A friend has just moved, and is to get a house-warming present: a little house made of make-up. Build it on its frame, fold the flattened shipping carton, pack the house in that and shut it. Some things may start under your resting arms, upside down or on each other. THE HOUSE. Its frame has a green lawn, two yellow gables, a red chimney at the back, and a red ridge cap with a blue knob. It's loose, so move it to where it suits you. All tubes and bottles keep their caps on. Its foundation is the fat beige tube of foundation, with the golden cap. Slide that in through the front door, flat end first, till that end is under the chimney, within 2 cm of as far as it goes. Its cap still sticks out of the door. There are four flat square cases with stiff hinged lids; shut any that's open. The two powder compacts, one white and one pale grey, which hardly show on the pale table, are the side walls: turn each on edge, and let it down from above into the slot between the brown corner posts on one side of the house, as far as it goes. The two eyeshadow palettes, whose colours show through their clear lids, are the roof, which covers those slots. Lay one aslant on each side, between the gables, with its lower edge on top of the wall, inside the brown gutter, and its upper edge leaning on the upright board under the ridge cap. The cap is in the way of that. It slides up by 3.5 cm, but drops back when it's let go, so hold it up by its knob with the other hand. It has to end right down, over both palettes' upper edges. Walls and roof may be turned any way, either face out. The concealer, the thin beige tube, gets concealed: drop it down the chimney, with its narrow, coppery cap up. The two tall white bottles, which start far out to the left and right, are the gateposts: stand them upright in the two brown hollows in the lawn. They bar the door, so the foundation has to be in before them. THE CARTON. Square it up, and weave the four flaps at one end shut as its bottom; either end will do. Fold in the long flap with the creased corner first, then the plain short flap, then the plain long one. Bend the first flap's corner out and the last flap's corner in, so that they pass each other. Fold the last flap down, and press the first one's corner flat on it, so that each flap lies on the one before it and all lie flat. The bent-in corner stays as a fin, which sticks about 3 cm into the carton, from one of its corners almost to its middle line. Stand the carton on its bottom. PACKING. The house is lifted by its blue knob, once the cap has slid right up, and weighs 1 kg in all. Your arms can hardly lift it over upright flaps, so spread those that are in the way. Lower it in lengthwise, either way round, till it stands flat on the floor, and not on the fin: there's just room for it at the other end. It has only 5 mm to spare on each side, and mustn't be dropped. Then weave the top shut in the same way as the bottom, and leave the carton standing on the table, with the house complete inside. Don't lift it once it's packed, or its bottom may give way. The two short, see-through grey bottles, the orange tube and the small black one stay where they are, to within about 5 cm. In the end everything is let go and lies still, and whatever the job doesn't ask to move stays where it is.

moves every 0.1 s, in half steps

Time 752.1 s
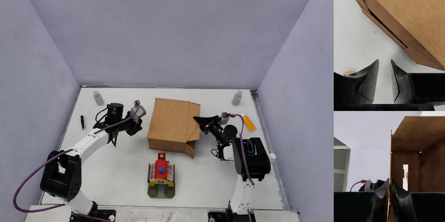C556 R527707385443497582500600504003 L458715378562561549558506419024

R524472495492506479498 L448526539474484560512
R529460490490508471498 L442540527471486563515
R531450487490506467498 L440536523471488563507
R532444488491506469498 L439528521476490563511
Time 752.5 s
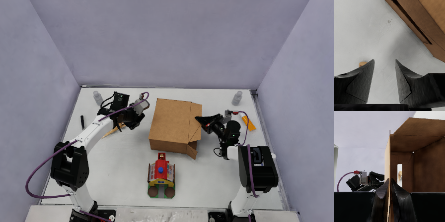C556 R529704383445509583517599500003 L452716384543578545560513421041

R531438491492506470498 L439524521476492563507
R527430496495506471498 L436524516476496563508
R526422498497506470498 L437524513476498563500
R528420497497508470498 L435526508476500563500
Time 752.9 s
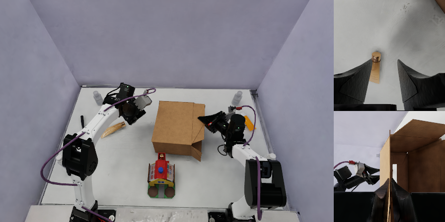C556 R531700381446523581535594497003 L446716389521589539558521421049

R529420499497510470498 L436526505476502563500
R526422498497512470498 L436526502474504564500
R523424497497512470498 L436526502474506564500
R523426497498514470498 L435528499474506564500
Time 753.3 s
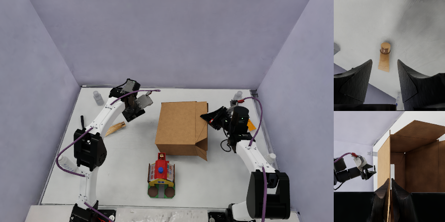C556 R534693380450534580551586496003 L440717392500595531551527418049

R522428496498514470498 L433528495474508564500
R520430495497516468498 L446532491478506551500
R517428494497514468498 L460534491486504538500
R517428494498516470498 L472538489490502525500
